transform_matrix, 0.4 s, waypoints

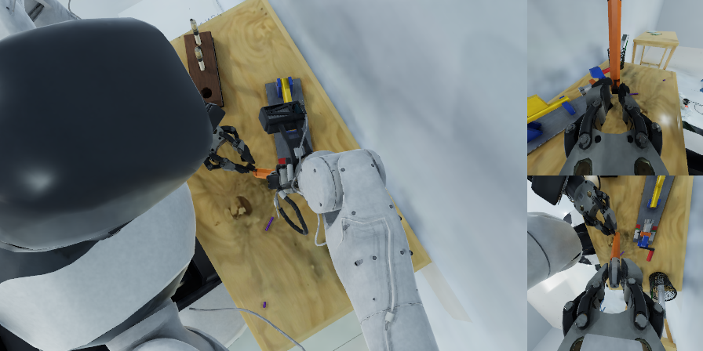R 276 -57 239, -18 33 -93, 93 -24 -27, 20. L 241 10 115, 46 -89 -1, -89 -46 0, 10. Camera 155 -197 1359, 8 14 -99, 86 -51 0
right matrix: 0.314 0.932 -0.182 0.276 0.912 -0.242 0.331 -0.057 0.264 -0.269 -0.926 0.239; gripper: 0.020
left matrix: 0.005 -0.886 0.464 0.241 -0.005 -0.464 -0.886 0.010 1.000 0.002 -0.007 0.115; gripper: 0.010

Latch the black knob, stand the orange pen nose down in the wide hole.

right matrix: 0.314 0.932 -0.183 0.275 0.912 -0.242 0.330 -0.055 0.263 -0.271 -0.926 0.232; gripper: 0.000
left matrix: 0.004 -0.886 0.463 0.241 -0.006 -0.463 -0.886 0.008 1.000 0.001 -0.007 0.114; gripper: 0.000
